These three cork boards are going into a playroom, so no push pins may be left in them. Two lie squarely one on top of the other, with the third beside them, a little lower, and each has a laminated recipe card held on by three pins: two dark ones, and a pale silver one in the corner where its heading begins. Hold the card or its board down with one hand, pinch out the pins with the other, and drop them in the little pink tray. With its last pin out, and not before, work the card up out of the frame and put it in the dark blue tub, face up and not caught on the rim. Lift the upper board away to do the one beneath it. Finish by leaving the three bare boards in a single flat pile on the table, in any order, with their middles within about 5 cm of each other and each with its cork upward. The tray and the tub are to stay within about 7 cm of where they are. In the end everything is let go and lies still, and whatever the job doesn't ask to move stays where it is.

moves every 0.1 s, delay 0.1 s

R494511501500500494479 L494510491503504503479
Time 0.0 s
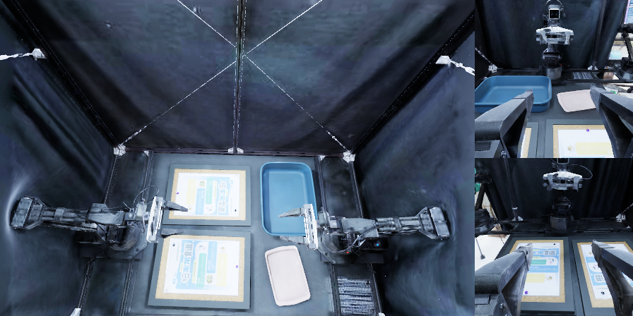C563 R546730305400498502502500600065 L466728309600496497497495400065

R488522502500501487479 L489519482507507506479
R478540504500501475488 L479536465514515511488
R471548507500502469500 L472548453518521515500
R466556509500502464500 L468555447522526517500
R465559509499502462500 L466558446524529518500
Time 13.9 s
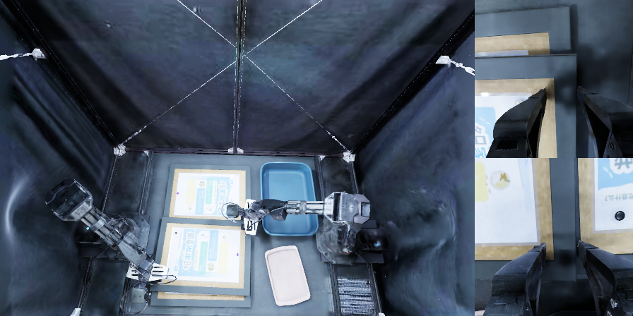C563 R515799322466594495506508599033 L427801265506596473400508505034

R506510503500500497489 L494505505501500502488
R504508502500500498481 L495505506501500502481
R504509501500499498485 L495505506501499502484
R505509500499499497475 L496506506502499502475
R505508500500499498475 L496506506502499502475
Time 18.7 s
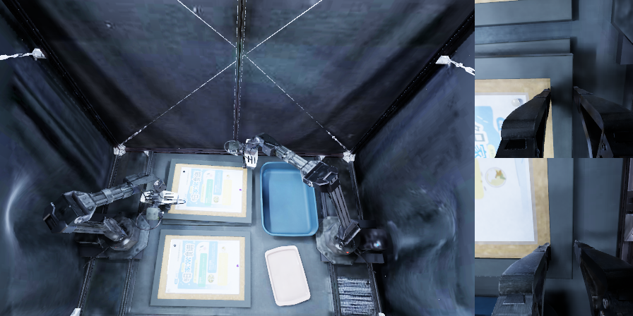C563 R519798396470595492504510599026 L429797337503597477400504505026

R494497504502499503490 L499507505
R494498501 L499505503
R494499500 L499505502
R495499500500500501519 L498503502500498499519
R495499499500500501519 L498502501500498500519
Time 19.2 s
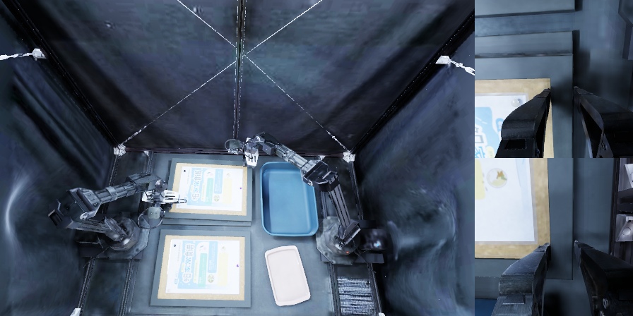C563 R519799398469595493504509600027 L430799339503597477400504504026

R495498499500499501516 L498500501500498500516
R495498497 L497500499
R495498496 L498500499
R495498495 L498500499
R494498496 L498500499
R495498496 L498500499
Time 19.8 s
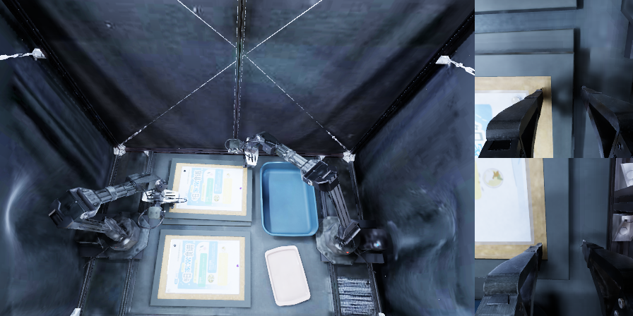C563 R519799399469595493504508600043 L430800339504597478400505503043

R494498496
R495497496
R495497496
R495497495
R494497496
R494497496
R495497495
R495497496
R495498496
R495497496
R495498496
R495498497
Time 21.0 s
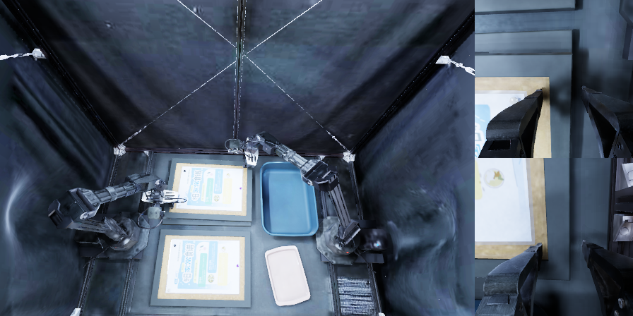C563 R519799399469595493504509600043 L429800339504597477400504503043

R496498497
R497499498
R498498501
R499498501
R500498502
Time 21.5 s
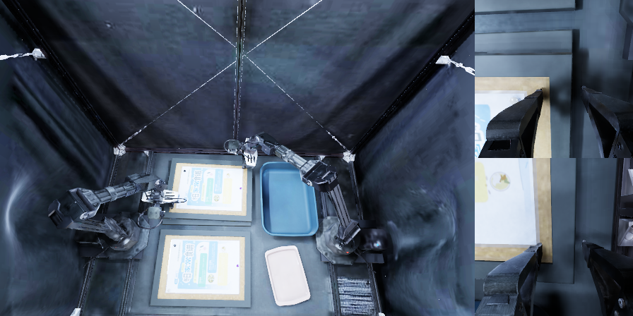C563 R518799397469595492503509600043 L429800339504597477400504503043

R501499502
R501499502
R501499502
R501499502
R501499502
R501499501
R501499502
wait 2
R501499502
hold
R501495501 L500494501
R500490500 L500489501
R499479489502502500482 L504482497506494496460
R498468478503504501482 L509477495513488492460
R495465454504503500489 L518475480515484487470
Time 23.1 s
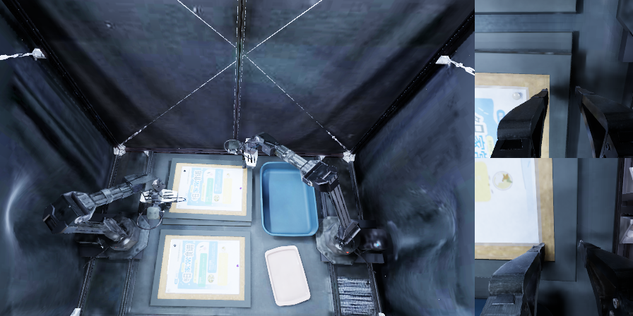C563 R518797396469595493505509600033 L430796339507598481400507496020

R493472433502501498500 L524476466514483484489
R493484420501498497500 L532484453507485485500
R495491418501497497500 L535492446501488488500
R498496419502496497500 L537498444495488491500
R499497420502495497500 L537500444492486493500
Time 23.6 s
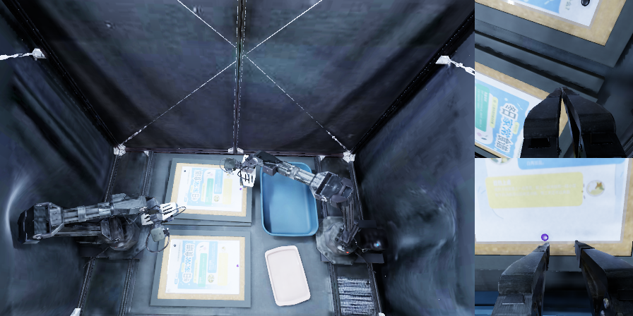C563 R515789367473596495505506600027 L442788321530595497409528470000

R498498420503494498500 L537500445489482494500
R498498420503494499500 L538500444487480495500
R498499421503493501500 L542498443485477495500
R498499420503491502500 L543499442484475496500
R499500421502491503500 L540507447483472498500
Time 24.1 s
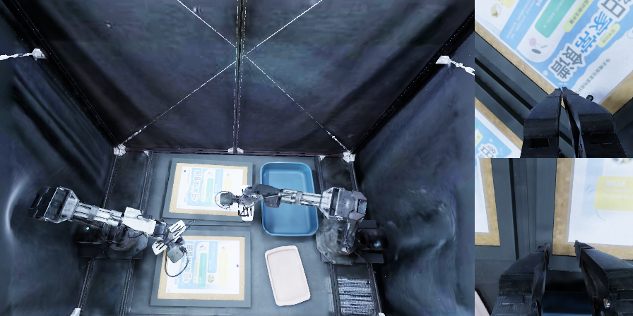C563 R512788331474597497496502600027 L456789296538592489428522434000

R498500421502490503500 L535515452483470501500
R498501421502490504500 L527520465487473503500
R498501421501490505500 L521522475490477504500
R499507428501491504500 L514513485494488501500
R500513437500493502500 L511504491497497499500
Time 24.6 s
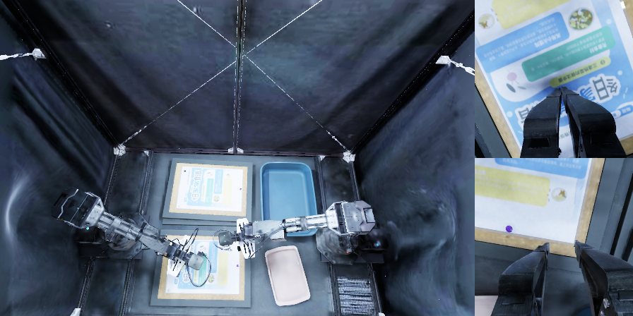C563 R510788296469595494481500598027 L466797281537592486463501407000

R500523454501496499500 L509498494
R501531467501499497500 L507497495
R500523485 L507496495
R498511495 L507496496
R497504499 L505498497
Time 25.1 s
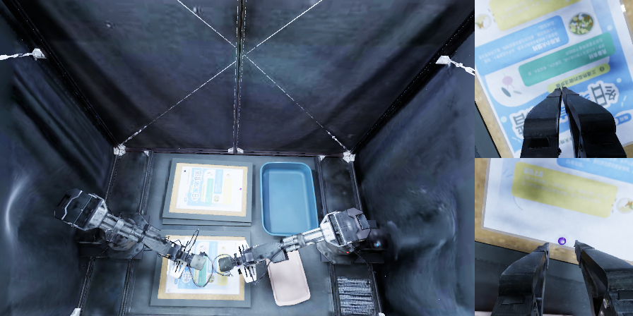C563 R510795279470595493476500597027 L467798280538591485465499406000

R497503501 L503499497
R498503501 L502499498
R498503500
R498501500
hold
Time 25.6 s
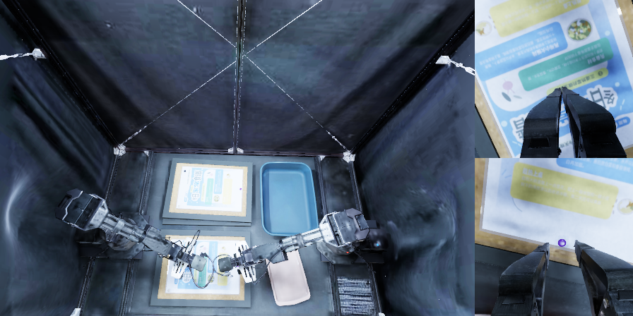C563 R510796279470595493477499597027 L468797279539591485465499406000

hold
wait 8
R502506501 L500505500
R504511501 L500509500
R505515502 L499513501
R507518502 L498514501
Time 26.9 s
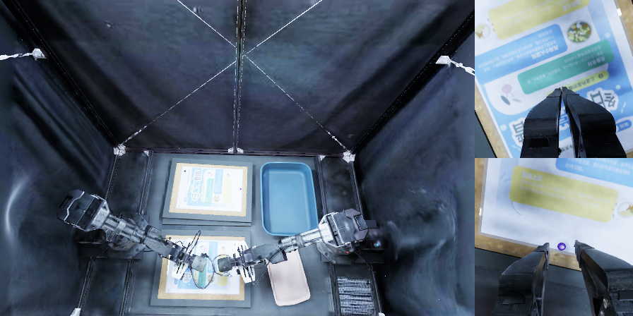C563 R509797279468595493477499597027 L469799279539591484464500407000

R507516502 L495514502
R506513502 L495512502
R507512502 L493510503
R507511502 L492510504
R508510502 L490510505
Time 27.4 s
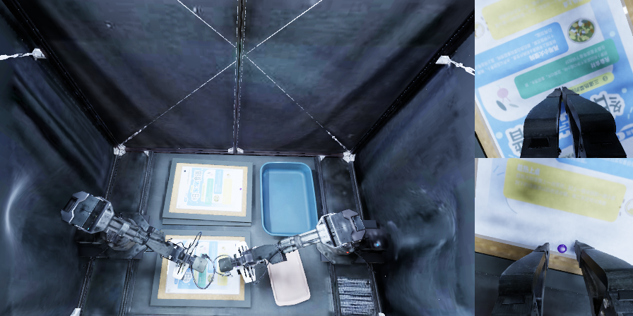C563 R510801279468595493477499597027 L469802279540590484463500407000

R508510502 L489510505
R508509502 L490508504
R508509503 L493506503
R508509502501499498493 L493506503
R508509503501499497494 L492506504
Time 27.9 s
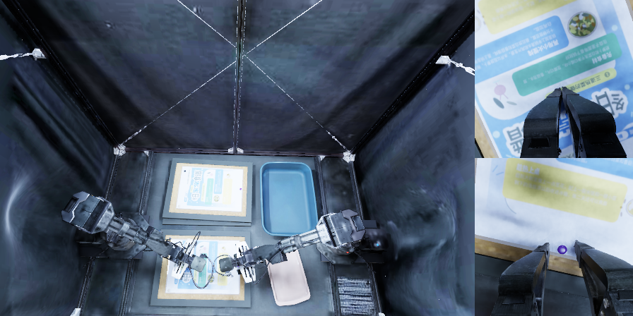C563 R510802279467594493477499597025 L468804279540590484463500407000

R508509503501499497491 L492506504
R508510504501500497494 L493506504
R508509505501500497492 L493506504
R507508506501500498494 L493506504
R507509505501500497493 L492506504
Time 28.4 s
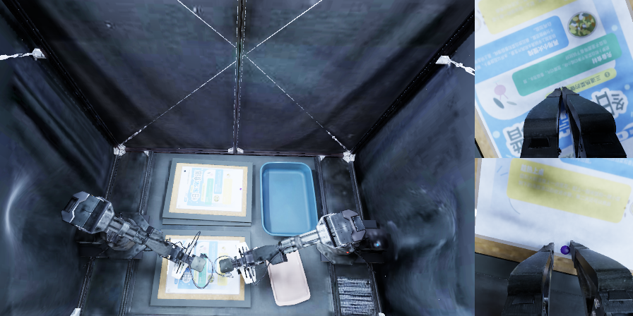C563 R510802278467594492477500597015 L468804279541590484463500407000

R507509505501500497494 L492506504
R507509505501500497494 L493505504
R507509503501500497500 L493505504
R508509503501499497492 L493506504
R508509503501499497492 L492506504
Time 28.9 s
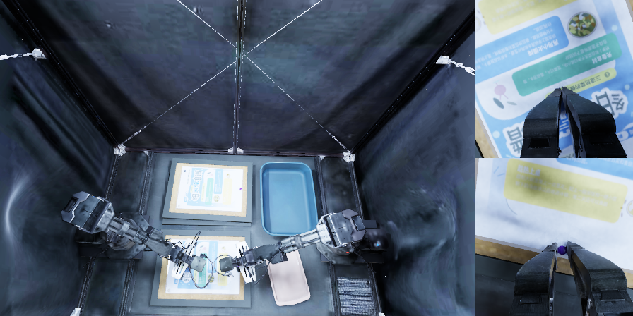C563 R509802279466594493477500597009 L468804279541590484463500407000

R508509503501500497492 L493505503
R507509503501500497492 L493505504
R507509502501500497492 L493505504
R507509502501500497492 L493505504
R507509502501500497492 L492506504
R507508502501500497492 L493505503
R508509503501500497492 L493505503
R507508502501500497492 L493505504
R507509503501500497492 L493505504
R507509503501500497492 L493505504
R508509503501500497492 L493505504
R507509502501500497492 L492506504
R508509502501500497492 L493505503
R508509503501500497492 L493505504
R508510502501500497492 L493505504
R507508503501500497492 L493505504
R508509503501500496492 L493506504
R507508503501500497492 L493505503
R503504501501500497492 L493505504
R501500500501500496492 L493505504
R500497499501500497492 L493505504
R500495499 L493506503
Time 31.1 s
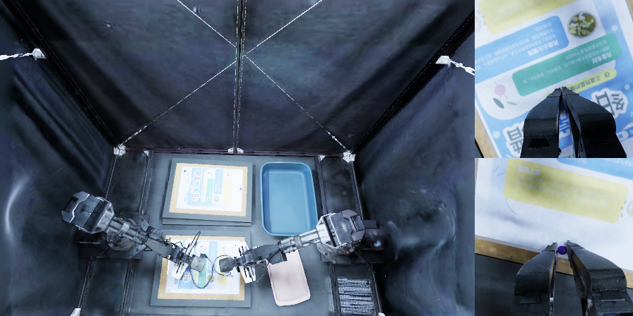C563 R509802279468594493477499597009 L468804279541590484463500407000

R500489500 L493505503
R499483499 L492506503
R507472497499499503492 L493505504
R514462496498498506492 L494505504
R535462495498496507492 L494505502
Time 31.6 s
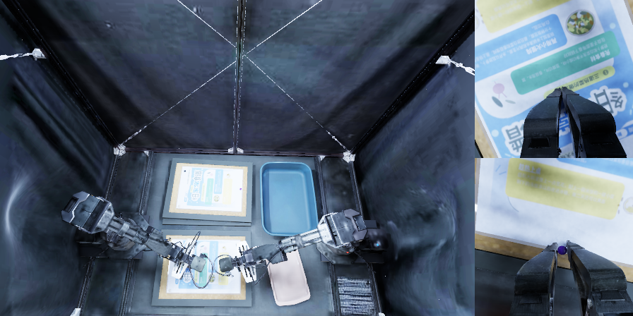C563 R512798279470595494477499597009 L468804279541590484463500407000

R552466491498494507492 L494504502
R565477488499491505492 L494504502
R569486489499490504492 L495504503
R570495490499489503492 L494505503
R568499491499489503492 L494505502
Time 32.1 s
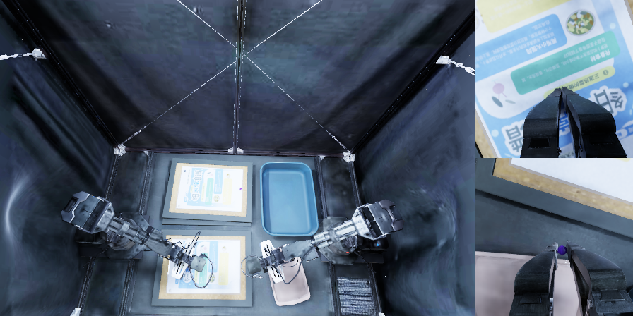C563 R536788277465593489468499595009 L468804279541590484463500407000

R559509491499490501492 L494504502
R551518492501490498492 L494504503
R537524495502492495492 L495504503
R527527496503494493492 L495504503
R514523497502497495492 L494504503
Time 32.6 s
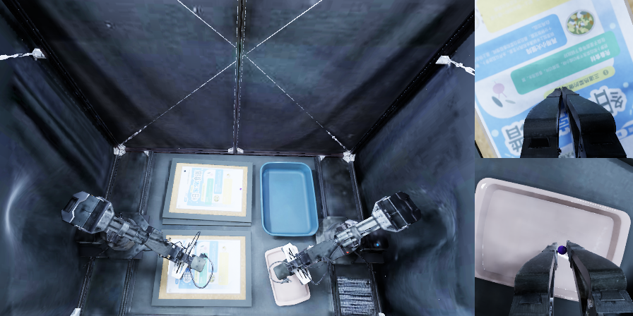C563 R558794275469594486455499589009 L468804279541590484464500407000

R507520497501498497492 L494504502
R502513498 L494504502
R501509498 L495504502
R501506498500499500518 L494505503
R501504499500499500518 L495504503
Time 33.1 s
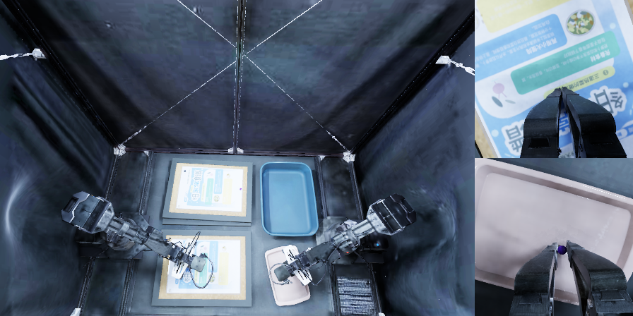C563 R561800274472595486454499589010 L468804279541590484464500407000

R502503499500500499514 L494504502
R502502499 L494504502
R502502498 L494504502
R502502499 L494504503
R501501499 L494504503
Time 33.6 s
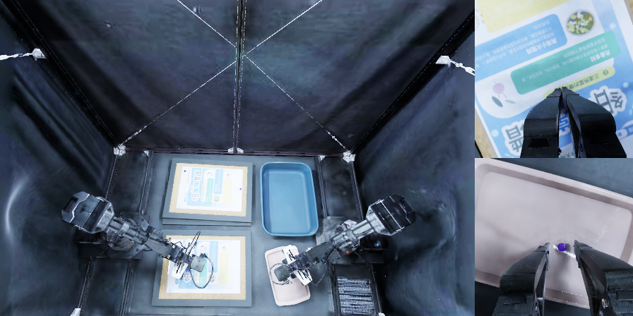C563 R561801274472595486454499589025 L468804279541590484464500407000

L494505503
L495504502
L494504502
L494504502
L494505503
L494505503
L494505503
L494504502
L494504502
L494504502
L494504503
L494504503
L494505503
L495504502
L494504502
L494505502
R500495500 L497497502
R501491500 L500488502
R490476503497502507475 L496475505500499498526
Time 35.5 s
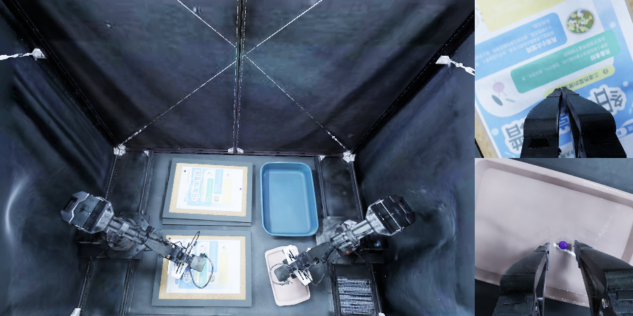C563 R562801274473595487454499589025 L467804279539591484464500407000

R480465505494505513475 L495461508498498493526
R456464515494512514487 L480454522497494490519
R437468523495517512500 L464456536497491491500
R424480529497519508500 L457479542499489498500
R421491531499518505500 L456503542501488505500
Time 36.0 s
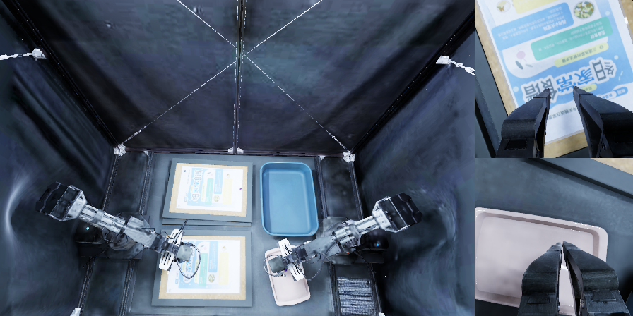C563 R547789279458589486466499594000 L457790288546588486470500405025

R419496531499516505500 L466521532503490512500
R418497531498515506500 L476527523504493517500
R418497532498513507500 L488518512503496512500
R417496532498512508500 L496508505501498505500
R424500530499510508500 L502500501
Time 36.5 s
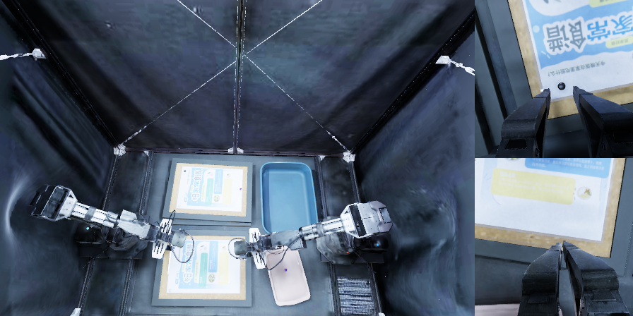C563 R513789292450586494487499599000 L444797299532595494481500402025

R430505528499508507500 L503499501
R447512521499506505500 L503500501
R460517517499505503500 L503499501
R477510511500503502500 L503499500
R487500507 L503499500
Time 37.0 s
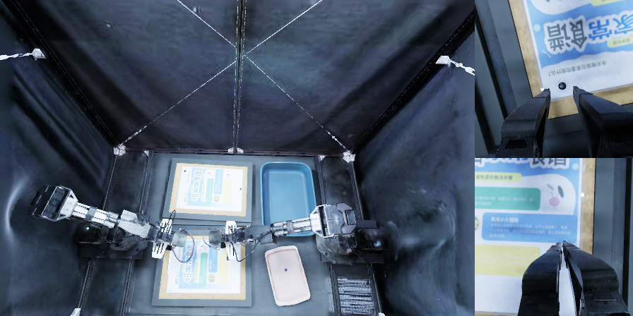C563 R490797300446584498495499600000 L444797299531595494482500402025

R493492505 L502499500
R495491505 L502498500
R495491504 L502498500
R496491504 L502498500
R496491504 L502498500
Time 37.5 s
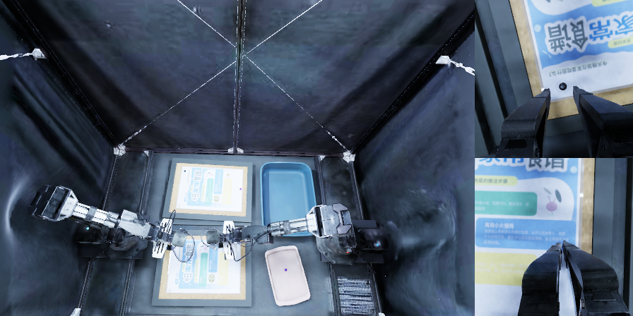C563 R488798301445584499496499600000 L444797300532595494482500402025

R497492503 L502499500
R498493501
R498494499
R499495500
R499496500
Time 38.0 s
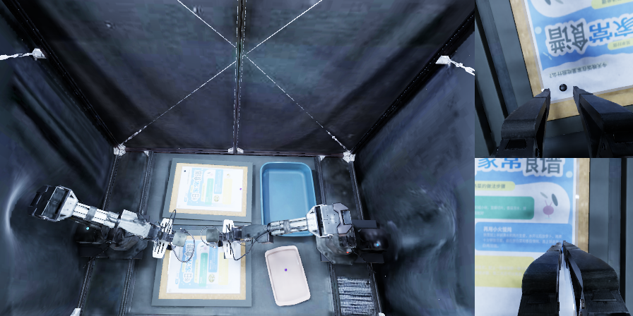C563 R487797302444583499497499600000 L445797300532595494482500402025

hold
hold
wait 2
R499505500 L498506499
R499510500 L497511497
R498514500 L495515497
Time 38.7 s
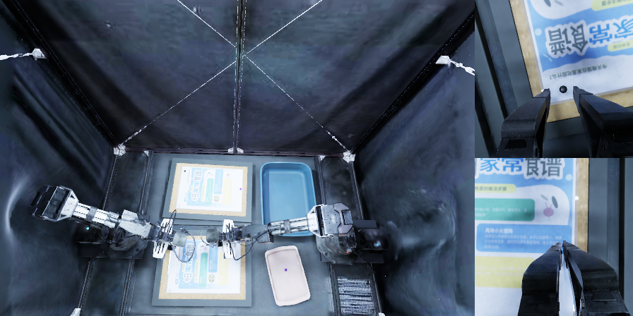C563 R487796302443582499497499600000 L445798300533594494482500402025

R500519501 L493516497
R501520501 L494514497
R502519500 L495511498
R504518501 L493510499
R506518501 L491510500
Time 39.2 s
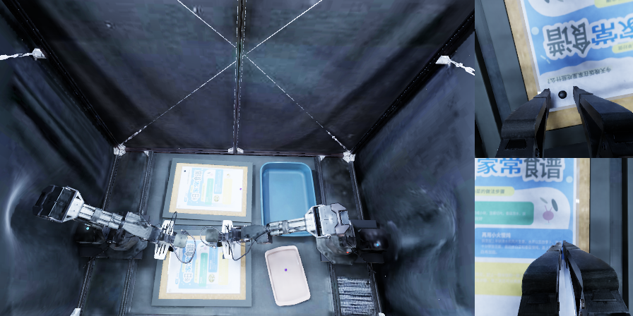C563 R485798301442581499497499600000 L446802299533594494483500402025

R508519501 L490509500
R510521501500500497500 L490508500
R512522500500500496500 L491507500
R512522501500500496500 L492506500
R510519501500500496500 L492505500501501502494
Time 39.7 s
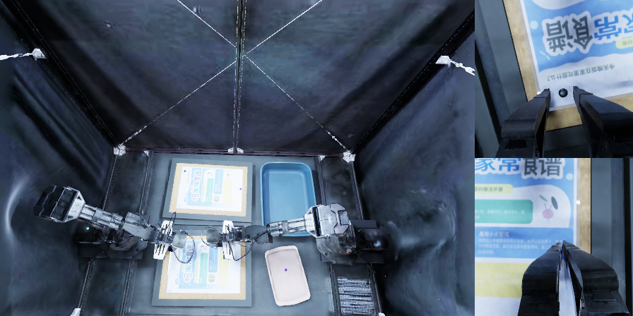C563 R486800301441581499497499600000 L444804299534594494482500402025

R508517500500499496500 L492505500501501502494
R508516502501499497500 L492505499500500502491
R508516501501500496500 L492505499500500503494
R508516501501500496500 L492505499500500503492
R508516501500500496500 L493505499500500503494
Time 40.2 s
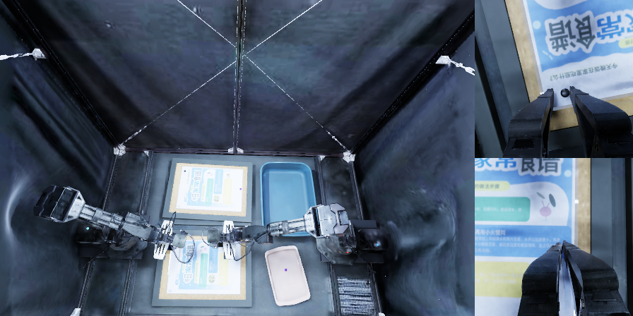C563 R486801302441581499497499600000 L445804299534594494482501402017

R507514500500500497500 L492505499500500503492
R506511500 L492505500500500502494
R505511501 L493505500501500502493
R506511500500499497500 L493505501
R506511500500499497500 L493505502501500502491
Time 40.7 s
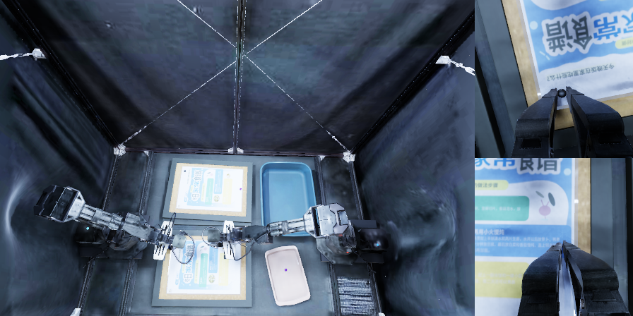C563 R486801302441581499498499600000 L445804299534594494482500402009

R506511500501500497500 L494504501500501502491
R506511500501500497500 L493505501500500503492
R506511500501500497500 L493505502
R506511500500500497500 L493505502
R506511500500500497500 L493505502
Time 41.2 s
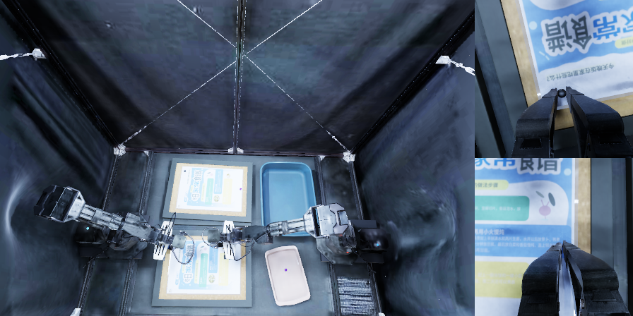C563 R486801302441581499497499600000 L445804298534594493481500402009

R506511500500500497500 L493505502
R506511500500500497500 L493505502
R506511500500500497500 L493505502
R506511500500500497500 L492505502
R506510500500499497500 L493505502
R507512500500499497500 L493505502
R506511500500500497500 L493505502
R506511500501500497500 L493505502
R506510500501500497500 L492505502
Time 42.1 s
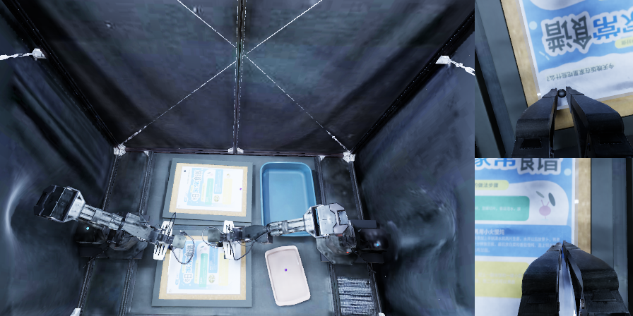C563 R486801302441581499497500600000 L445804298534594493482500402009

R506510500500500497500 L493505502
R506511500500500497500 L493505501
R506511500500500497500 L493505502
R506511500500500497500 L496502501
R507511500501499497500 L500498500
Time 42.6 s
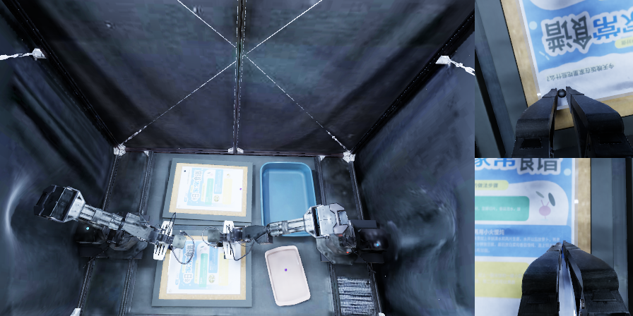C563 R486801302441581499498499600000 L445804298534594493482500402009

R506511500501500497500 L501495500
R506511500501500497500 L501492500
R506511500500500497500 L501487499
R506510500500499497500 L502482500
R506510500500499497500 L510473496499502494492
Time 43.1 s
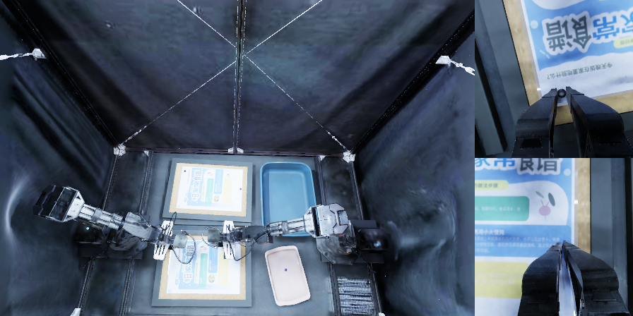C563 R486801302441581499498499600000 L444802299530595494483500402009

R506510500500500497500 L518464492498503488492
R506510500500500497500 L533463477498507489492
R506510500501500497500 L546464462499511493492
R506510500501500497500 L553476449500514499492
R506511500500500497500 L555486444501514502492
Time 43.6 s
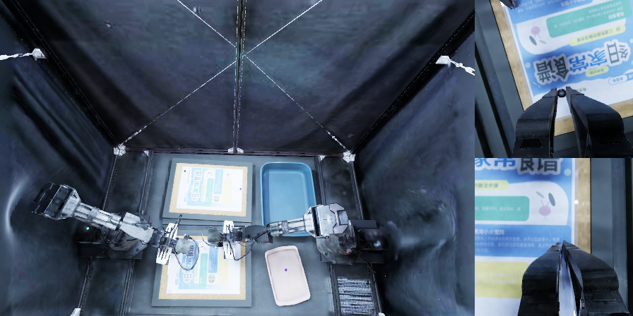C563 R486801302441581499498499600000 L456789290539592489474500403009

R506510499500499497500 L556492443501512502492
R506510499500500497500 L557493442501511501492
R506510499501499497500 L561493447500508499492
R506510500501500497500 L565493452500505498492
R506510500500500497500 L571492463499502497492
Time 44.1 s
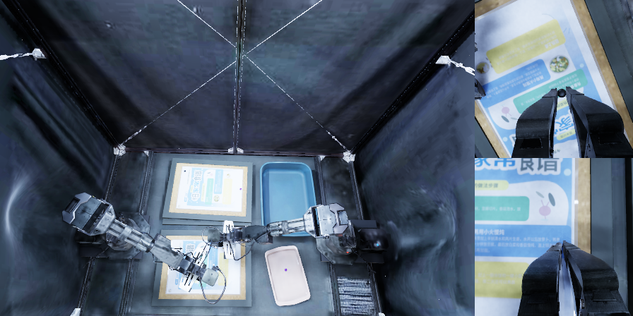C563 R486801302441581499498499600000 L480787267534593485460500409009

R506510500500500497500 L574493471498500496492
R506510500500500497500 L578492483498497494492
R506510500500499497500 L581492495497494494492
R506510500500499497500 L582491507497492493492
R506510500500500497500 L582490514497491492492
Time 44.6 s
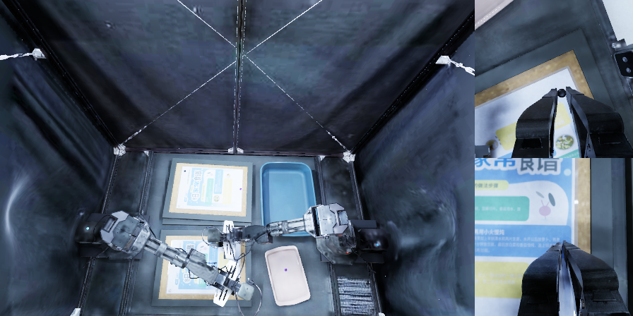C563 R486801302441581499497500600000 L512789257537591485462500408009

R506510500501500497500 L581489517497492491492
R506510500501500497500 L580489518497492490492
R506510499501500497500 L572493514497494490492
R506510500500500497500 L563498510497496491492
R506510500500500497500 L547505503498498493492
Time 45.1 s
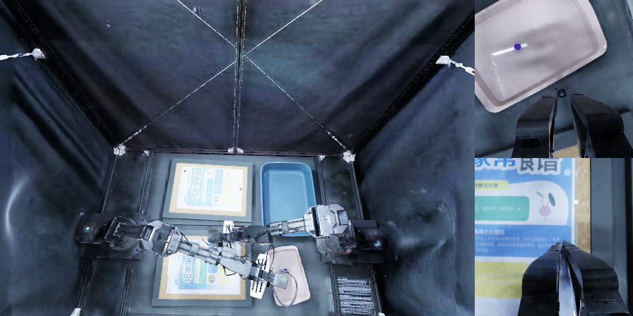C563 R486801302441581499498499600000 L545793264547587486473500404009

R506510499500499497500 L535506499499499494492
R506510500500500497500 L521501497499500495492
R506510500500500497500 L512496497499500496492
R506510500501500497500 L508488499499500496492
R506510500501500497500 L507484499499500496492
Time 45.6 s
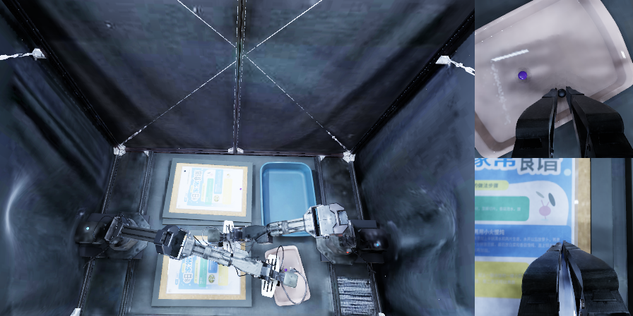C563 R486801302441581499498499600000 L555804264549586487474500403009

R506510500500499497500 L507480499499500495518
R507511500500499496500 L507478500499500495518
R506510500500500497500 L506479500500500496514
R506509500500500497500 L504481500500500497500
R506510500500500497500 L504480500500500497500
